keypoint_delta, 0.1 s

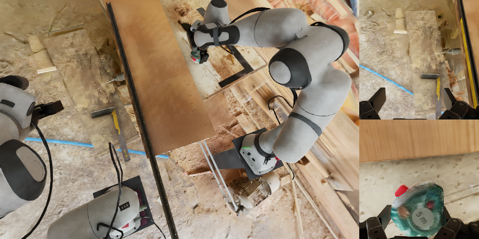R 241 905 658, 0 100 -5, -24 4 97, 77. L -341 563 180, -17 85 50, 93 -3 36, 88. Camera 969, 13 95 28, 99 -14 0

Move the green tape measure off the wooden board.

R504461499494500536512499459
